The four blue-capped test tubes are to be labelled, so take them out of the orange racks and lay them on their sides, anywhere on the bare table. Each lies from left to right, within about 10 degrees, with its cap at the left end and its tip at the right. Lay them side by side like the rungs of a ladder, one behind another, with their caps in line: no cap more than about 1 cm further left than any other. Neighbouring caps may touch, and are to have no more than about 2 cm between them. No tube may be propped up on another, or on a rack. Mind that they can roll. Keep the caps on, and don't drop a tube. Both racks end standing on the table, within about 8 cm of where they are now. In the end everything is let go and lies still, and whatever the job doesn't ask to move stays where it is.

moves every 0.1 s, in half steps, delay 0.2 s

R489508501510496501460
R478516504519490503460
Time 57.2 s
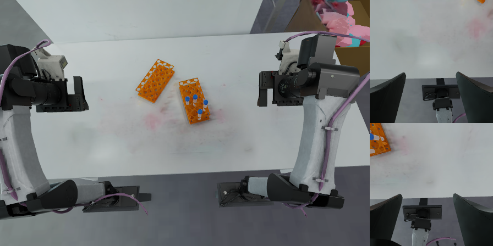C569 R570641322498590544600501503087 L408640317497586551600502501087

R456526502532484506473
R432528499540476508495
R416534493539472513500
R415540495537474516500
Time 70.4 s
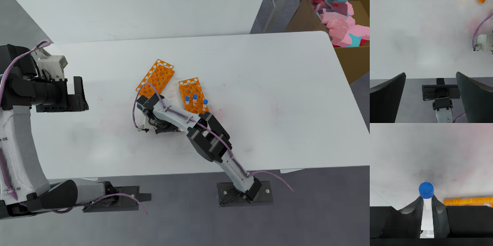C569 R491712321517598497496504600013 L408640317497586551600502501087

R505520494495500496490
R505520494495500496490
R504516495
R503510497
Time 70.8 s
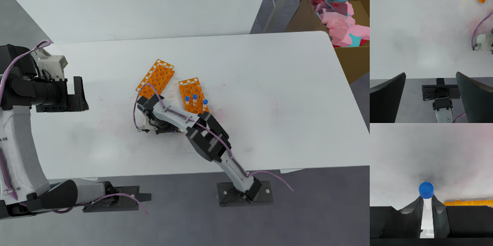C569 R491714321519598495496505600013 L408640317497586551600502501087

R503508497
R503508497
R503508497
R503506497
R504506495
R504506495
R504506495
R504506495
R504506495
R504506495
R504506495
R501502498498500499515
R500500500500500500515
R499500502500500500512
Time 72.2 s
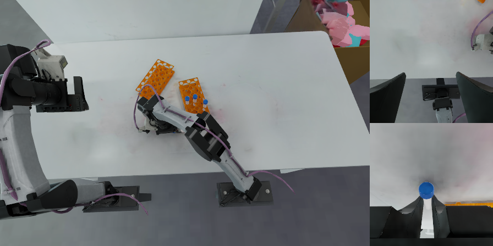C569 R491714321519598495496506600014 L408640317497586551600502501087

R496494505
R492484506503500505500
R491476508505500507500
R489458509508500509500
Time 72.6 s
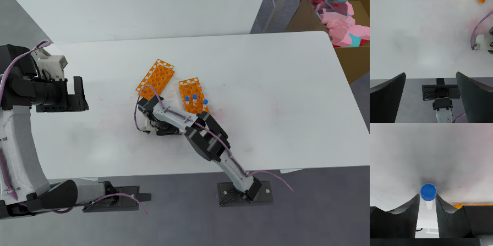C569 R492715320520598494496506600026 L408640317497586551600502501087

R485440511511500515500
R481414516514500520500
R476390519520500525500
R477378520521502534500
R484378518521506540500
R497386516518510547500
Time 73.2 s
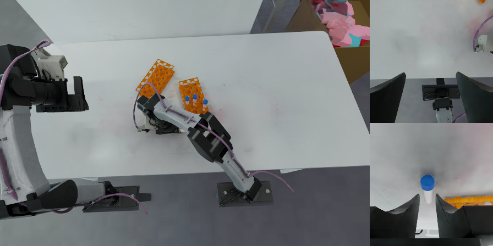C569 R491708321514599499496501600026 L408640317497586551600502501087

R507396514515512553500
R523402520515514556500
R530404518515514556500
R535412517514512557500
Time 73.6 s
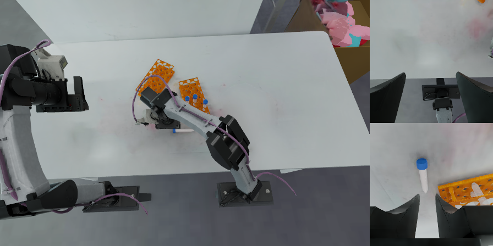C569 R491698323495600507501493600026 L408640317497586551600502501087

R535418517514510557500
R541428517514508557500
R542434518514508557500
R544438517514506557500
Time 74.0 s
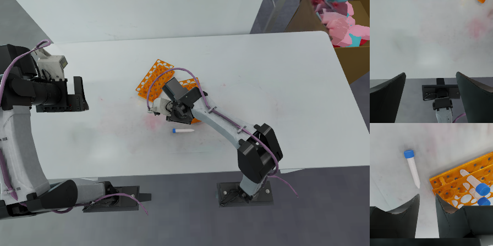C569 R499689328467592519514485598026 L408640317497586551600502501087

R544442517514506557500
R542446515514504557500
R541448514514504557500
R541452514514504557500
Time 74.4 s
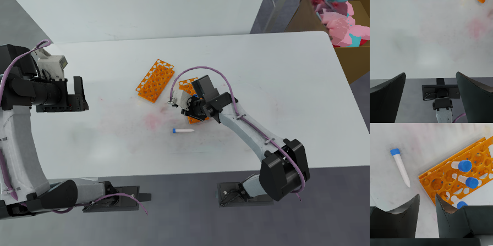C569 R509686333446579529527483595026 L408640317497586551600502501087

R539452513516502558500
R541456511516502558500
R539458510513502559500
R518460497507498543500
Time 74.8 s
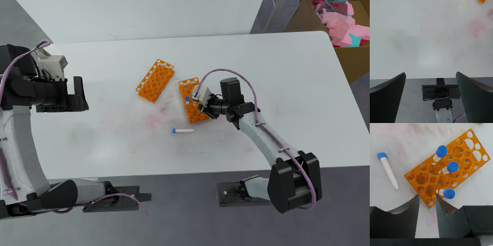C569 R518685339430558541539483591026 L408640317497586551600502501087

R512462495504498541500
R514462502508498539500
R523466507507502538500
R513472498502498528500
